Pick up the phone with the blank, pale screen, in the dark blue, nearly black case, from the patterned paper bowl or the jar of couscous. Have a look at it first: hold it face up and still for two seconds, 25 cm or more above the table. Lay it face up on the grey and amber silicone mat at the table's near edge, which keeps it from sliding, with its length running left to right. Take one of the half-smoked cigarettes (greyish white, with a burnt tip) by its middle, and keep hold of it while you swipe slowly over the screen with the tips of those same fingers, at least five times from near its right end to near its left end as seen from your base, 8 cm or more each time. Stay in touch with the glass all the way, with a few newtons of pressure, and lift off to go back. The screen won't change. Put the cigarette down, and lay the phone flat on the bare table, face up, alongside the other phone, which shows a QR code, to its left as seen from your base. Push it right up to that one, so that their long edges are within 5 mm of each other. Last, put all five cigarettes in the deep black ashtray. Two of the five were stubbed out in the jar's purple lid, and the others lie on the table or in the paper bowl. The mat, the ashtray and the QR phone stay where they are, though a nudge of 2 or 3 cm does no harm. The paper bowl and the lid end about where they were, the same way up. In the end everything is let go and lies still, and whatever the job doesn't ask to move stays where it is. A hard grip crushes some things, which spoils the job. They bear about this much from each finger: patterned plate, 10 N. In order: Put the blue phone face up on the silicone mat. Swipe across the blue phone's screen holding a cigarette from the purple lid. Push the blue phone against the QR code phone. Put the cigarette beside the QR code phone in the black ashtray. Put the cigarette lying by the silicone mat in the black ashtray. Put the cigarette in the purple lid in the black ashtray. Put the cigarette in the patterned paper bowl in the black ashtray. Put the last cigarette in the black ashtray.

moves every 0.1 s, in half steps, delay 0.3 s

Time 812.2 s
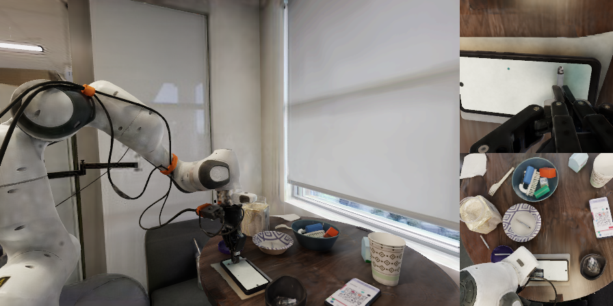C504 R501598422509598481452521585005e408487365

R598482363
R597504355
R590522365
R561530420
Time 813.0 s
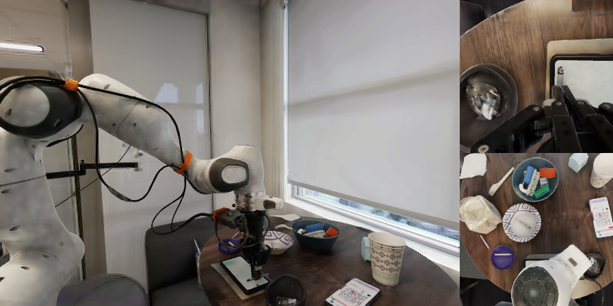C504 R516596394507598482455519587005e409487362

R513522507498496492495
R508518512498496492495
R504516520500498492495
R497514530500498494495
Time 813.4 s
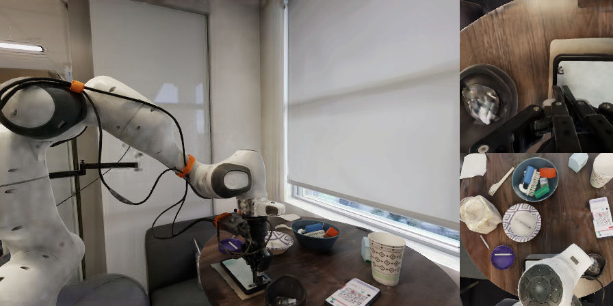C504 R517598395507598482454519587005e411487362

R491512538500500494495
R486512544500500494495
R481510548500502494495
R479510548500504494495
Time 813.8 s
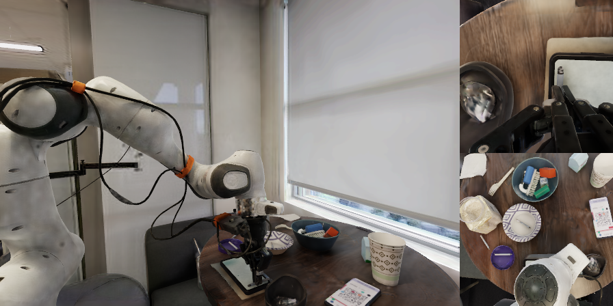C504 R516598397507598482453520586005e411487363

R479508546501504496495
R476508543501504496495
R475508541
R473508540
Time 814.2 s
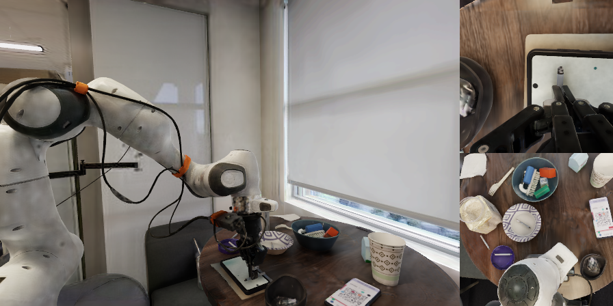C504 R514598403509598482452520585005e411487363

R469508541
R467508542
R464508540
R464508538
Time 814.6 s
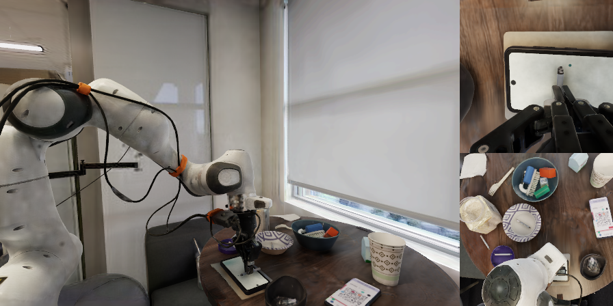C504 R511598409510598482452520585005e410487364

R461508537497506499495
R461508537497506499495
R461508537
R461508537
